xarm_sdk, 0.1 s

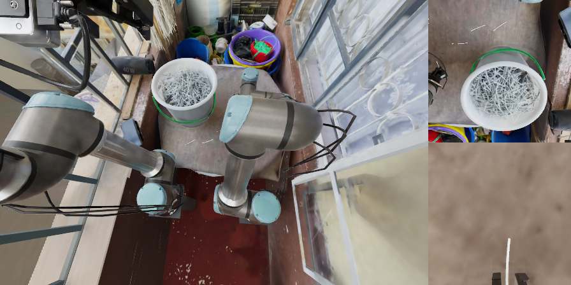R 559 -157 20, 0 1 -100, -30 95 1, 15. L 258 142 714, 47 2 -88, -1 100 2, 88. Camera -21 -46 907, 38 5 -93, 7 -100 -3
right.set_servo_cartesian([558.7, -157.1, 19.6, 179.7, 0.0, -162.7])
right.set_gripper_position(141)
left.set_servo_cartesian([258.0, 142.1, 714.4, 178.8, 28.0, 179.8])
left.set_gripper_position(850)

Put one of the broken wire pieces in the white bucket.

right.set_servo_cartesian([555.8, -158.3, 17.4, 179.7, -0.1, -162.7])
right.set_gripper_position(140)
